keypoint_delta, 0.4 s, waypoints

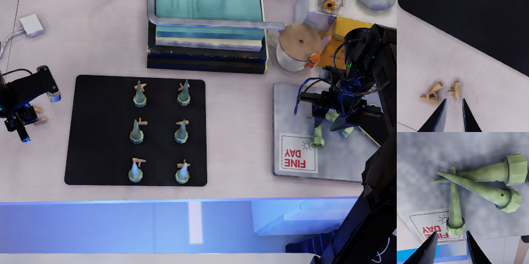R 363 771 347, -4 98 -20, 98 0 -17, 32. L -262 809 356, 27 95 15, 48 0 -88, 18. Camera 849, 10 92 38, 99 -11 0

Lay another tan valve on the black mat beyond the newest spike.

R504546514497490467488490468 L510531506505498508509497500
